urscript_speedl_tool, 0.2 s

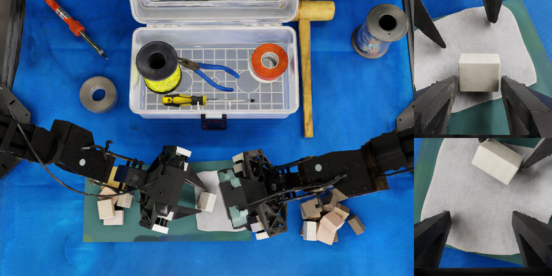R 49 765 33, -52 84 -15, -27 0 96, 52. L -19 757 37, 77 60 -23, -27 -1 -96, 33. Camera 785, -1 98 20, 100 1 0

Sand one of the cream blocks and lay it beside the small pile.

speedl(in_tool([0.001, 0.000, -0.001, 0.00, 0.00, 0.00]), a=5) # right
rq_move(39) # right
speedl(in_tool([0.016, 0.060, 0.022, -0.11, 0.02, 0.09]), a=5) # left
rq_move(255) # left
